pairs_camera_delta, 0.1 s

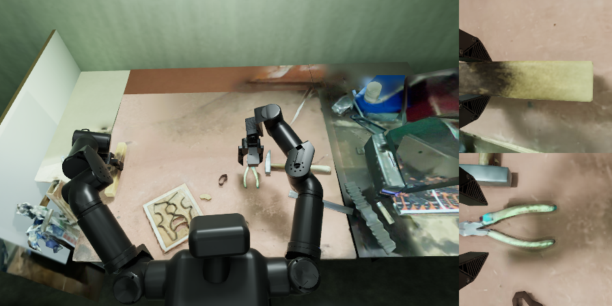R 96 45 1275, 2 55 83, -100 2 1, 61. L -543 72 1300, 1 32 95, -100 2 1, 40. Camera 1155, -2 -55 -83

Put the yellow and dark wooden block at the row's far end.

R: grip=+1 | L: position x=+0 y=+6 z=+9 rotation rx=+0.0 ry=+0.0 rz=-0.1 grip=-40
